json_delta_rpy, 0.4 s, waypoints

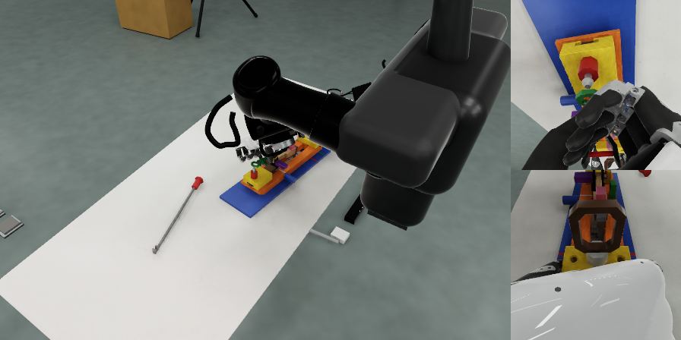R 353 -205 42, 9 85 -52, 99 -11 0, 74, tips -35 95 226, -26 185 201, -40 120 158, -60 125 150, -80 130 142. L 384 29 93, -14 -43 -89, 95 -30 -1, 17, tips 36 129 220, 32 162 207, 41 123 159, 61 128 151, 82 134 144. Camera -118 796 841, 43 -62 -65, -82 -57 0

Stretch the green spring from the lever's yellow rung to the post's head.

{"right": {"position": {"x": 0.1, "y": 0.1, "z": 0.3}, "rotation": {"roll": 0.1, "pitch": 0.0, "yaw": 0.1}, "grip": 0.29, "index": {"index_x": -0.1, "index_y": -0.4, "index_z": 0.2}, "little": {"little_x": 0.0, "little_y": 0.0, "little_z": -0.1}}, "left": {"position": {"x": 1.7, "y": 6.1, "z": -0.4}, "rotation": {"roll": -1.2, "pitch": -0.2, "yaw": 0.5}, "grip": 0.00, "thumb": {"thumb_x": 0.0, "thumb_y": -0.7, "thumb_z": 0.2}}}
